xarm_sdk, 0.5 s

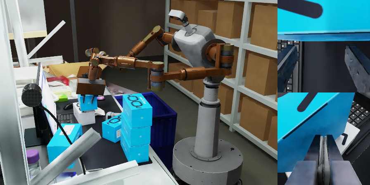R 706 -116 667, 42 55 -72, 71 -69 -12, 0. L 729 114 659, 13 -39 -91, -99 6 -16, 39. Camera 979 1677 1279, -32 -88 -34, -94 34 0
right.set_servo_cartesian([706.3, -115.8, 666.7, -170.5, -43.3, 39.1])
right.set_gripper_position(0)
left.set_servo_cartesian([729.2, 114.4, 659.2, -170.0, -21.9, -97.0])
left.set_gripper_position(396)

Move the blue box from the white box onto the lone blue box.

right.set_servo_cartesian([682.6, -90.9, 667.8, -170.8, -43.4, 36.6])
right.set_gripper_position(5)
left.set_servo_cartesian([724.6, 132.7, 660.6, -170.4, -22.1, -102.1])
left.set_gripper_position(406)
